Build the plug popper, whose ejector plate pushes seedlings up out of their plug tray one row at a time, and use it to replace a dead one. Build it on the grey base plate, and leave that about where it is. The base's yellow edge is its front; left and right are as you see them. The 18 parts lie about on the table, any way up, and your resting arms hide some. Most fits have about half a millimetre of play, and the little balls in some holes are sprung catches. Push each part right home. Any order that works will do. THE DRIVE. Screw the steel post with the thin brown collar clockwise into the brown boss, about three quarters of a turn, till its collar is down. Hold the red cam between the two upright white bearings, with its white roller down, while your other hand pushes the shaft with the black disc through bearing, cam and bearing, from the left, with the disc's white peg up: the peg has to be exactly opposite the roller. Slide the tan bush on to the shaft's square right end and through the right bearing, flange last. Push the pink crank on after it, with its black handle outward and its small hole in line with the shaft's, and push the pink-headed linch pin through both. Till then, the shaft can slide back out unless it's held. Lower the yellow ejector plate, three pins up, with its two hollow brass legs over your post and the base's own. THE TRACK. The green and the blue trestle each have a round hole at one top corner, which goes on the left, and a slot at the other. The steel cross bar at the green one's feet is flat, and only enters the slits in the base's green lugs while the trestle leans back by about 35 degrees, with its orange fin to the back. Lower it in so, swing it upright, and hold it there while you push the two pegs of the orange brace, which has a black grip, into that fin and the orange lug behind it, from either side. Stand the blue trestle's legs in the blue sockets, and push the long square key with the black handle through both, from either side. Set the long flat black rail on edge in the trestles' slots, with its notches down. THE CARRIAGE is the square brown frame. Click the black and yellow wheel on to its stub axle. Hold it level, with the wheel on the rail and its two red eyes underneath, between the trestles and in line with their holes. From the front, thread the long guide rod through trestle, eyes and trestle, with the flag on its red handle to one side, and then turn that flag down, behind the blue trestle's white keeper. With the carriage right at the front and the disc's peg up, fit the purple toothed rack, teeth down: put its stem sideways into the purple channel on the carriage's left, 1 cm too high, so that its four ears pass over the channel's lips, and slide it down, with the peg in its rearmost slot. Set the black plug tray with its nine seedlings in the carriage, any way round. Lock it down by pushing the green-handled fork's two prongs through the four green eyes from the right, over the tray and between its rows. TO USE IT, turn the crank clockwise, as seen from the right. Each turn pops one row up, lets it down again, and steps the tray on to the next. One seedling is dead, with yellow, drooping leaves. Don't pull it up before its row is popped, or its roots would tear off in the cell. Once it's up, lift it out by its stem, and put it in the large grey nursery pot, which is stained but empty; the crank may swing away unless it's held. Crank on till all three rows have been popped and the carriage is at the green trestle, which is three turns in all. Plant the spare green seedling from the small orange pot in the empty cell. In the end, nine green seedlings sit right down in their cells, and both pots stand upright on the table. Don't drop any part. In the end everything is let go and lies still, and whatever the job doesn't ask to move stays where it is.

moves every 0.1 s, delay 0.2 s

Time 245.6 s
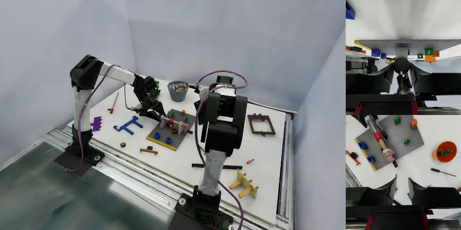C539 R534644409463578551584504555037 L483658433546585475548501588046

R537506488499531497500
R537508487500531497500
R536509486500531497500
R534509485501531496500
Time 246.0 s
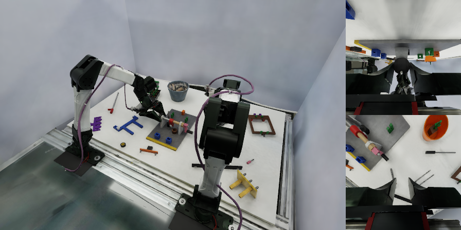C539 R544646404480581556595503530037 L483658433546585475548501588046

R534508485502532496500
R534508485503532496500
R534508484503532496500
R534508484504532496500
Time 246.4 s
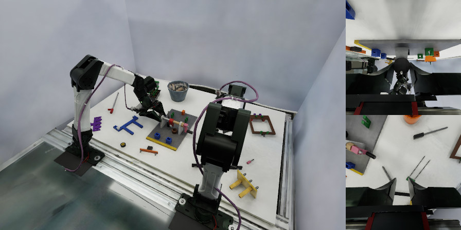C539 R553649397497582557600501504037 L483658433546585475548501588046

R533509483505532497500
R532508482506532496500
R532507481506532496500
R531506481507532495500
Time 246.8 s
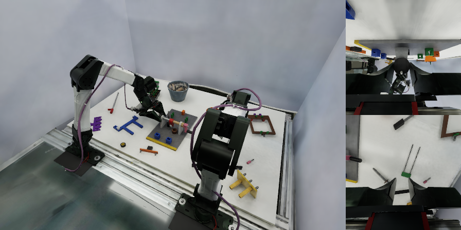C539 R560652390514582556597499477037 L483658433546585475548501588046

R531506480507532495500
R530506479508532495500
R529505478508532495500
R529504478509532495500
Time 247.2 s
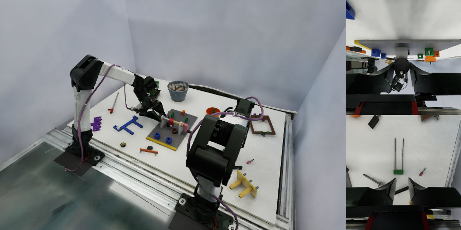C539 R567654382531580552587498451037 L483658433546585475548501588046

R528503477509532494500
R527502478510530493500
R526501479510528493500
R525503485510523493500
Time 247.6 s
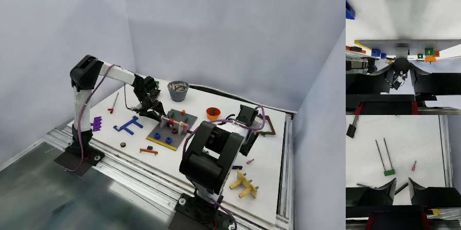C539 R573657375546577545571498430037 L483658433546585475548501588046

R524504491509519493500
R518510496505513495500
R513512498503509497500
R510514499501506499500
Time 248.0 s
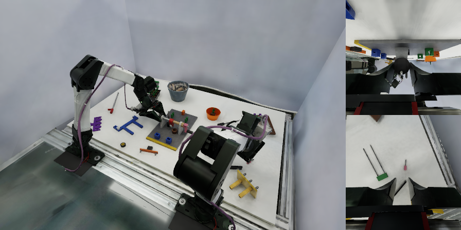C539 R578658369556572540557501418037 L483658433546585475548501588046

R508516498500505499500
R507514498499505500500
R507505500501504498500
R509497502502504496500
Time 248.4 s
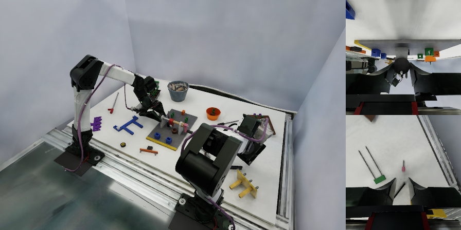C539 R579661369557573538555501416037 L483658433546585475548501588046

R510494502503504496500
R509495502503504496500
R509495503503504496500
R509495503502504496500
R509495503502504496500
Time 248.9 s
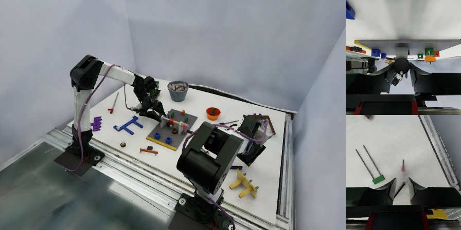C539 R579662368557573537554500416037 L483658433546585475548501588046

R509495503503504496500
R509495503503504496500
R509495503503504496500
R509495503502504496500
R509495503502504496500
R508495503502504496500
R507496503502503497500
R506496503502503497500
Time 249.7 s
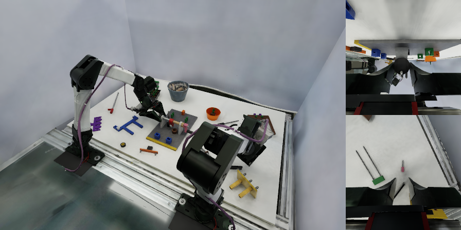C539 R580662368558573537554500416037 L483658433546585475548501588046

R506496503502503497500
R506497503502503497500
R506496503502503497500
R505497503502503498500
R505497503502502498500
R505497503502502498500
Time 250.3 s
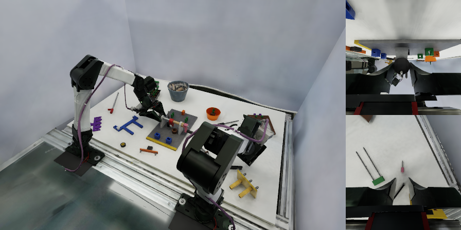C539 R580662368559572537553500415037 L483658433546585475548501588046

R505497503502502498500
R505497503502502498500
R505497503502502498500
R505497502502502498500
R504498501
R503499500
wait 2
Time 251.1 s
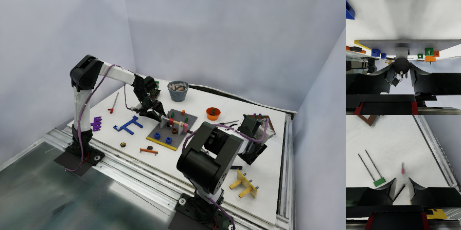C539 R581661369560571538553501415037 L483658433546585475548501588046

hold
hold
hold
hold
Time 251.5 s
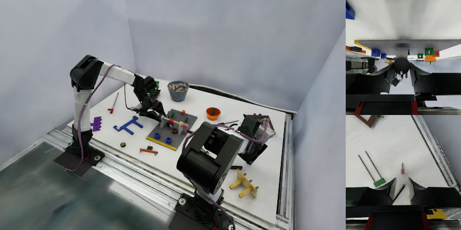C539 R582661369561570538552501415037 L483658433546585475548501588046

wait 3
R505505505501500499500
R511509510502500497500
R510509509502500497500
R509511507
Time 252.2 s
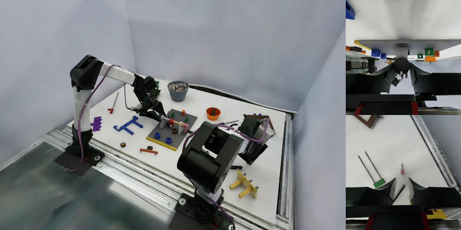C539 R583661370561570537552501414037 L483658433546585475548501588046

R506512503501500499500
R504512501
R502514500
R501512501
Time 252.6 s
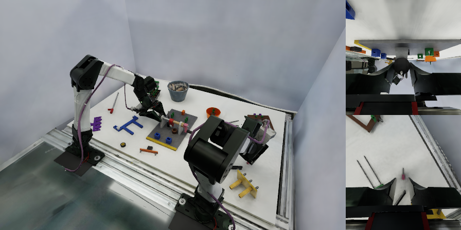C539 R586664372563568538551501414037 L483658433546585475548501588046

R501510501
R500512499499499501500
R498512498498499501500
R497513498497498502500
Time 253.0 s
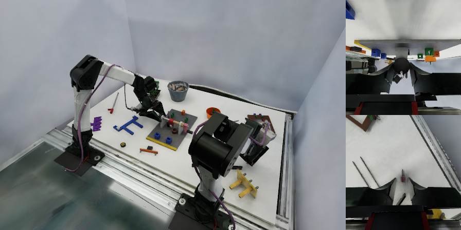C539 R587667372563568537550501413037 L483658433546585475548501588046

R496512497497498502500
R496509497498498502500
R497506498
R497505498
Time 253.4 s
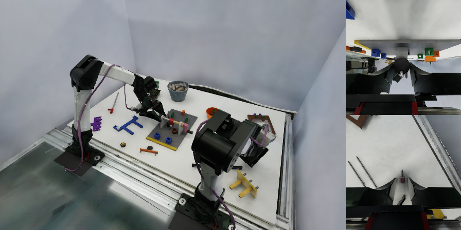C539 R587670372562570536550501413037 L483658433546585475548500588046

R496505498
R495505499
R495505499
R495505499
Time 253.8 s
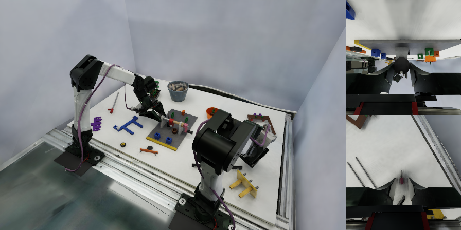C539 R588670372562570536549501413037 L483658433546585475548500588046

R495505499
R495505499499497501500
R495505499499498501500
R495505499
R495504499
R495504499
R495504499
R496504499
R496503500
R496503500
R496504500
R496503500
R496503500
R496503500
R496503499
R496503499
R496503500
R496503500
R496503499
R496503500
R496503500
R496503500
R496503500
R496503500
R496503499
R496503500
R497502500
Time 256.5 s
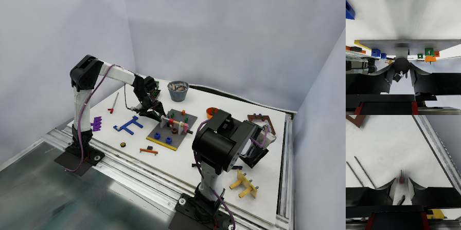C539 R587670372562570536549501413037 L483658433546585475548500588046

R497501501
R498501501
R498501501
R498500502
R498500502
R498500502
R498500501
R498500502
R498500501
hold
R498500502
R498500502500498500500
R498500502
R498500502
R498500502
R498500502
R498500502
R498500502
R498500502
R498500502
R499500501
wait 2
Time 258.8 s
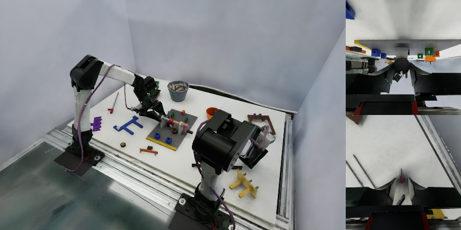C539 R587671371561570536550500413037 L483658433546585475548500588046

hold
R500500500500500500463
R500500500500500500463
R500500500500500500475
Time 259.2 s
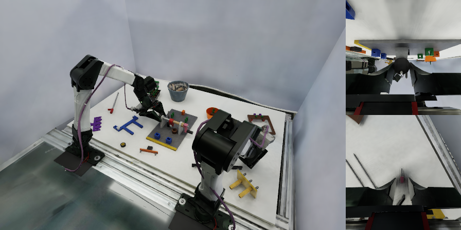C539 R586671372561570536551500414031 L483658433546585475548500588046

R500500500500500500492
R500500500500500500492
R500500500500500500492
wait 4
R493487505502500503491
R487473509505501506491
R472462521510498508491
R463453532515496508491
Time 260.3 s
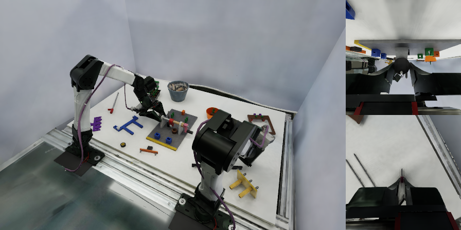C539 R586671372560571536551501414009 L483658433546585475548500588046

R458457532516494508491
R457467525514495510491
R460472519512496511491
R471478514510498509491
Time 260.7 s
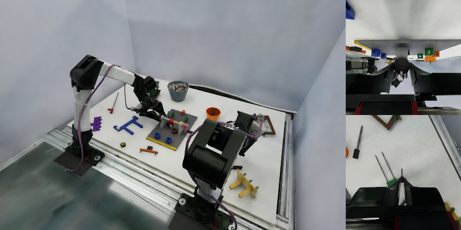C539 R575659380554568550558514419009 L483658433546585475548500588046

R470476513510497509491
R467475513511497509491
R460472514512495510491
R469476511510497508491
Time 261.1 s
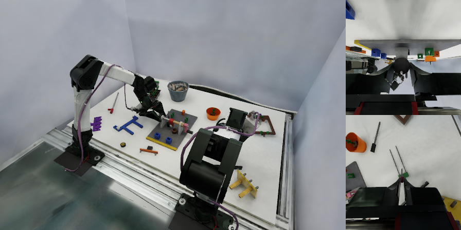C539 R565655384545567558561525424009 L483658433546585475548500588046

R468479508510497509491
R466482506509496510491
R457481506510494512491
R453480506511493513491
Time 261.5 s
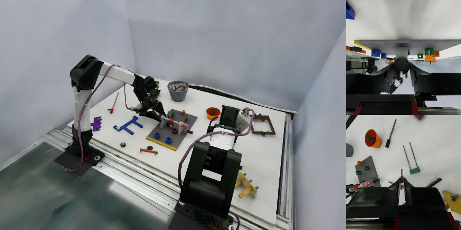C539 R554650388537564568564535432009 L483658433546585475548500588046

R453482505511493514491
R454485504511492514491
R455485507511492515491
R456482510513492514491
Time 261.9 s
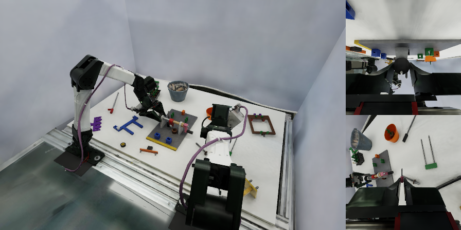C539 R540643391524557578567549444009 L483658433546585475548500588046

R461479514514493513491
R461484517514493513491
R460488520514493513491
R457493522513492513491
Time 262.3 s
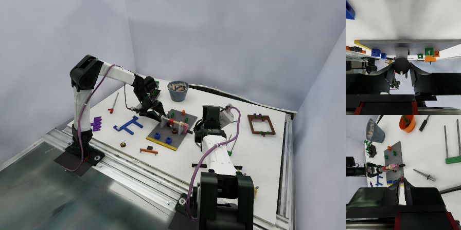C539 R527640393509552585566561456009 L483658433546585475548500588046

R469494518510494510491
R476503517507496508491
R480511516505498506491
R478520515502497505491
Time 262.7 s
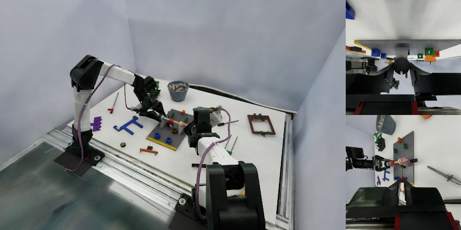C539 R515642397496546589564570467009 L483658433546585475548500588046

R482526512499497504491
R490520512499499503491
R494514512500500503491
R495505510502500503491
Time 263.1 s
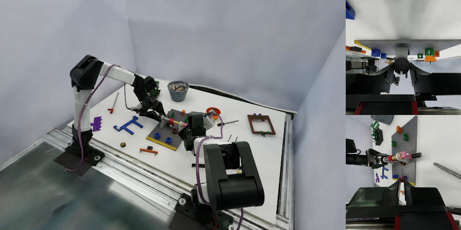C539 R508651399490549586564570468009 L483658433546585475548500588046

R499497512503500503491
R503491514504501502491
R505490516504502502491
R507488517503502502491
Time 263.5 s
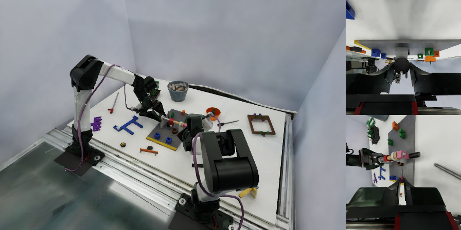C539 R507656401489551585564570467009 L483658433546585475548500588046

R508485519504503501491
R507484516504502501491
R504488511504502501491
R504492507503501501491
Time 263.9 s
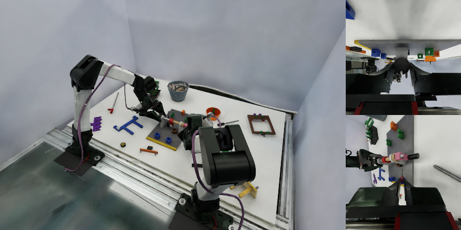C539 R508657403489552585563570466009 L483658433546585475548500588046

R504494506
R504494506
R504495505
R504496505
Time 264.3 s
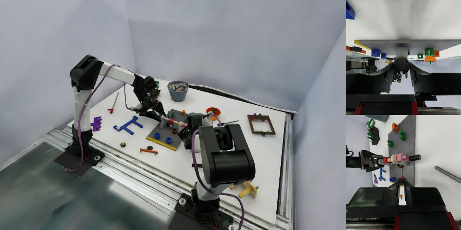C539 R508656403489551585563570467009 L483658433546585475548500588046

R505496504
R505496504
R504496504
R505496504
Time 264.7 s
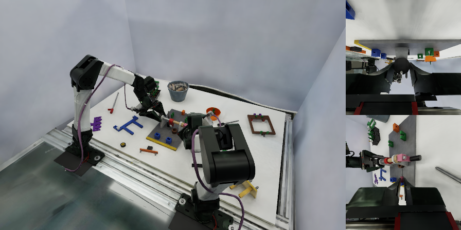C539 R508656404489550586563570467009 L483658433546585475548500588046

R505496504
R505496504
R505496504
R505496504
R504496504
R502496503
R500497503
R500497502
R500497502
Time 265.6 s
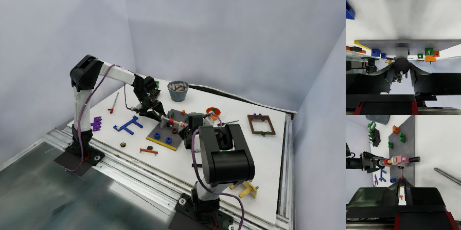C539 R509656404489550586562571467009 L483658433546585475548500588046

R500497502
R500497502
R500497502
R500497502
R500497502
R500497502
R500497502
R500497504
R501497506501499500491
R502498507
R504498508
R502496507
R500495506
R499494505
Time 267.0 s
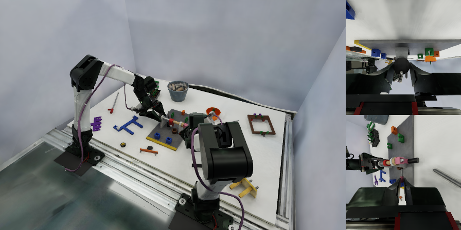C539 R510657405489551586562571466009 L483658433546585475548501588046

R499494504
R499495504
R499495504
R499495504
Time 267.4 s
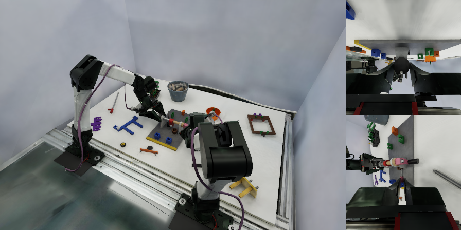C539 R510657405489550586562571466009 L483658433546585475548501588046

R499495504
R499495504
R500495504
R500496503
R500498502
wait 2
R500499501
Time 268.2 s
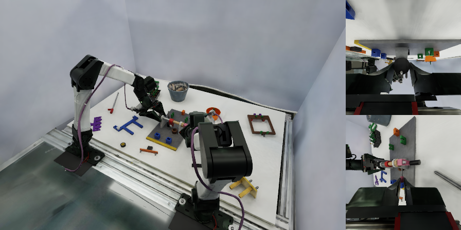C539 R510656406489549586562571468009 L483658433546585475548501588046

R500498501
hold
hold
hold
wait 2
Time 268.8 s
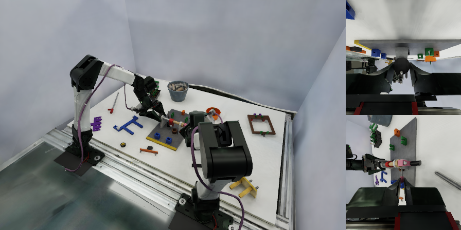C539 R510655407489549587562571468009 L483658433546585475548501588046

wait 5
R501501500
R501500501
hold
hold
hold
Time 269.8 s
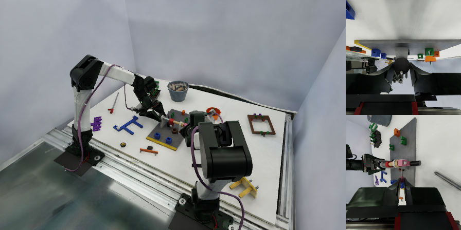C539 R510655407489549586562571468009 L483658433546585475548501588046

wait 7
R500501501
hold
hold
hold
R500498501
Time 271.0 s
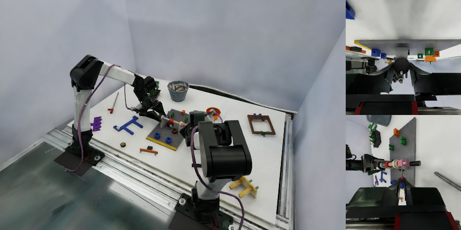C539 R510655407489550586563571467009 L483658433546585475548501588046

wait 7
R501499502
R501499504501499500491
R503499505
R503501506
R501500504
R500499503
